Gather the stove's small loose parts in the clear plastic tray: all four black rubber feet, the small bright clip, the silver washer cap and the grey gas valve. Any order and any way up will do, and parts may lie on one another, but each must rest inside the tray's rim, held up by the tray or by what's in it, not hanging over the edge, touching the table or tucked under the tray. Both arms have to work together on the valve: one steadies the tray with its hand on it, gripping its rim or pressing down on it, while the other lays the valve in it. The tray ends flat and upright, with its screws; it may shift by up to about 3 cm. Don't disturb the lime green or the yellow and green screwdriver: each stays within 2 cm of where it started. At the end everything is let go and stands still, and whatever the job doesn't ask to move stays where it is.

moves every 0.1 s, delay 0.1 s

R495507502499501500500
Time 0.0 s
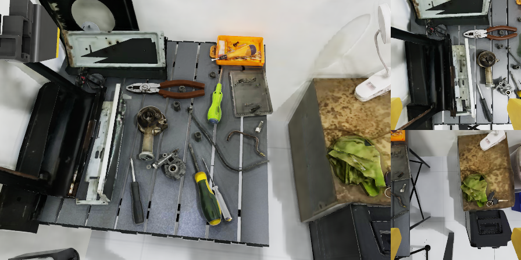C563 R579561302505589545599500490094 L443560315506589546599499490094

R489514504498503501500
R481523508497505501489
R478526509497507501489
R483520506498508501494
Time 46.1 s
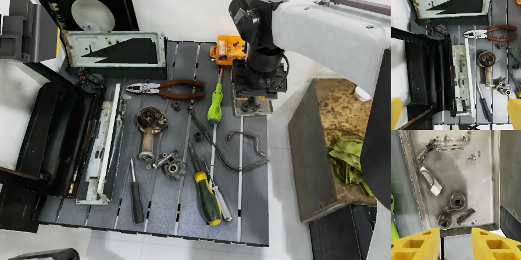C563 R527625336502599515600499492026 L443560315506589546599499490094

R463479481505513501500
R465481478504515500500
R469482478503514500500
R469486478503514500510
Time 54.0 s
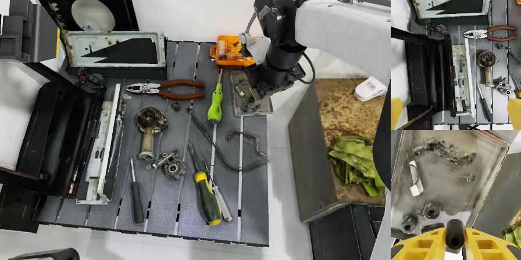C563 R536628341497599516591496541015 L443560315506589546599499490094

R503508500499499503490
R503505499498499503490
R502503500499500503490
R502502501499500503490
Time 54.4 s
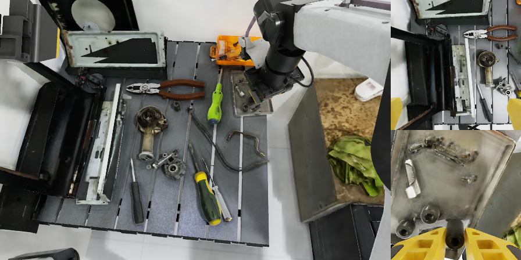C563 R536630341497599516591496541015 L443560315506589546599499490094

R502502500499500503490
R502502500499500503490
R502501500
hold
hold
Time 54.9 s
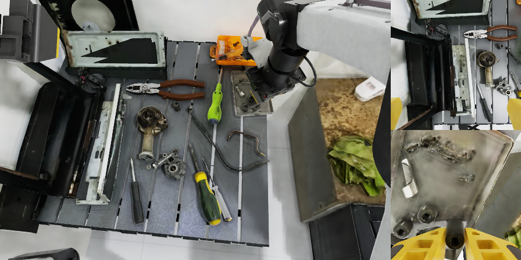C563 R537630341495599515591498541015 L443560315506589546599499490094

hold
hold
hold
hold
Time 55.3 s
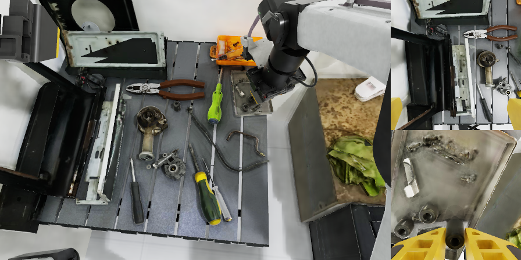C563 R537630341494599515591499541015 L443560315506589546599499490094

R500500501500500500514
R500499501500500500511
R500494504502500500508
R499487507504500501500
R499478506504500501500
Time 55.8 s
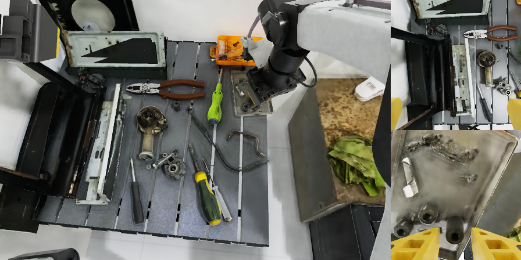C563 R537631341494599514591499541026 L443560315506589546599499490094

R499468506503500501500
R487458505504497501500
R474449509508494502500
R461459507509491503500
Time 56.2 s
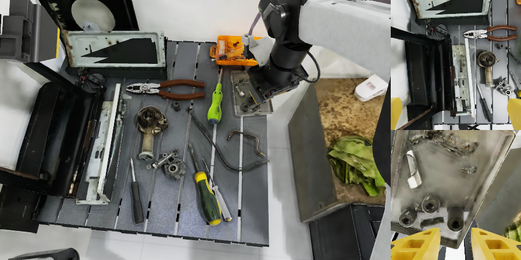C563 R537627340495599511591500541026 L443560315506589546599499490094

R450468504508487504500
R451476502507488504500
R452478502507488504500
R453481501506488503500
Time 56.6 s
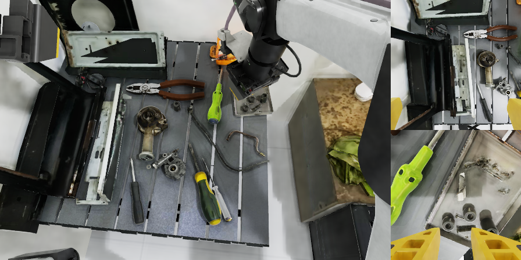C563 R526623340492599514586500550026 L443560315506589546599499490094

R454483503506489503500
R452486502505488504500
R451491500504488503500
R454492499504488503500
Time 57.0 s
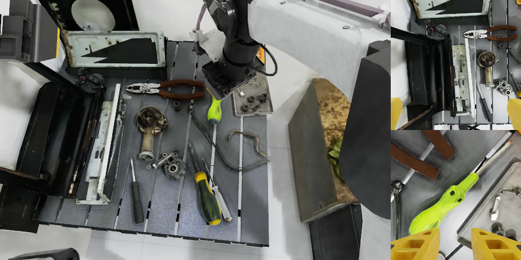C563 R512621339487598516579500561026 L443560315506589546599499490094

R454493499504488503500
R457494500504489503500
R460495501504490503500
R465495501504492503500
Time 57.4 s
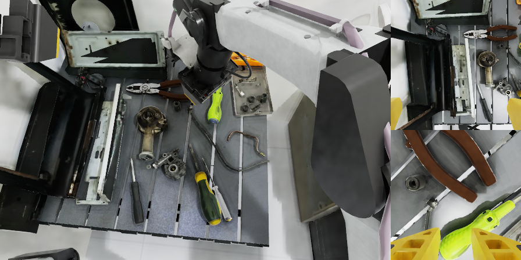C563 R500622338484597516572501569026 L443560315506589546599499490094

R470496501504494503500
R475496501503495503500
R478496500503496502500
R479496501503497502500
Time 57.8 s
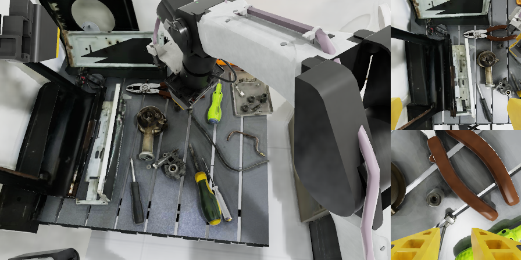C563 R494624337482597515568501573026 L443560315506589546599499490094

R480495501503497502500
R481495501503497502500
R481495501503498502500
R481495501503498502500
